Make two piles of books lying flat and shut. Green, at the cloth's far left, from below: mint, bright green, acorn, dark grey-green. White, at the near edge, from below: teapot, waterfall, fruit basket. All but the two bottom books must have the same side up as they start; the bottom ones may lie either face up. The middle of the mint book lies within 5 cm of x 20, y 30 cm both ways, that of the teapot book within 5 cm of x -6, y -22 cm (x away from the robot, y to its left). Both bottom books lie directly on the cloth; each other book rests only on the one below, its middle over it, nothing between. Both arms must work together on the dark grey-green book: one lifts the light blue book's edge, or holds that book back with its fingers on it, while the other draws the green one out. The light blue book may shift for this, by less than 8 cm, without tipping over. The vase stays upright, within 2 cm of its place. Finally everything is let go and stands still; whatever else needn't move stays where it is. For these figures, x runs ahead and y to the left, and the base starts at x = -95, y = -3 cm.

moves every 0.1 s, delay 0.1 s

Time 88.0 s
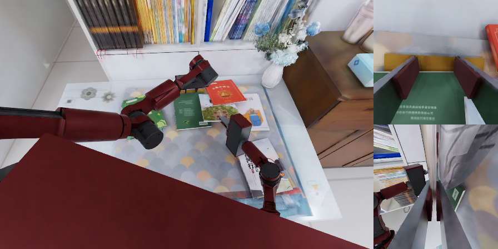C558 R538658363461528588503596471004e554643221 L504676418495592538599500515051e460612328 E519557

L499501493
L499500498
hold
hold
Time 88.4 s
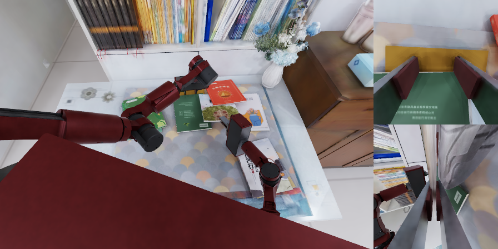C558 R538658363461528588503596471004e554643221 L503676416495593536599500515051e460614327 E519557

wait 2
L499501494498500499500
L498501489
L497501485497499500500
L495502481496499500500
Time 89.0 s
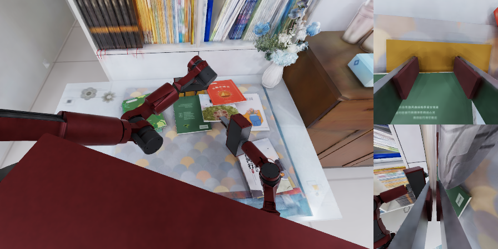C558 R538658363461528588503596471004e554643221 L503676413495594534599500515051e460616325 E519557

L495501477495499499500
L494502473494499499500
L494502472495500499500
L494501473496500499500
